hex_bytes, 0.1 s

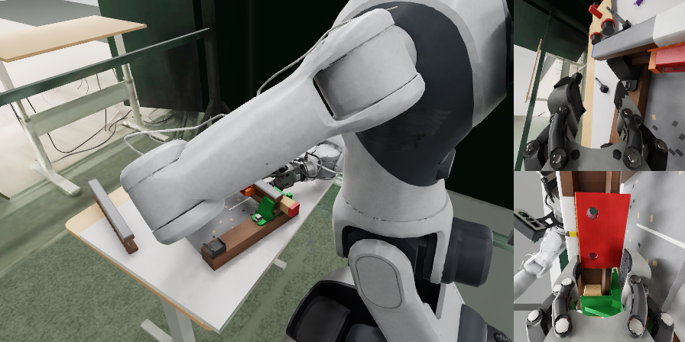R 8 617 758, -90 3 -43, 1 100 4, 53. L -149 561 787, 13 30 95, 56 77 -32, 40. Camera 698, 0 60 80, 100 0 0

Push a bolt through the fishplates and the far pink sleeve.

800800800800800800E587EB7D882D7F979E72CAA3
